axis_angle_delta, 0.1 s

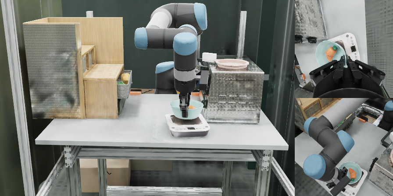R 679 63 89, -30 5 -95, 94 -17 -30, 6. Camera 1882 -26 515, -95 -4 -30, -4 100 0

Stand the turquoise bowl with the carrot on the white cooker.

position: 0.0 0.0 -1.1; rotation: 0.25 -0.49 -0.84 0.1; gripper: 0.0
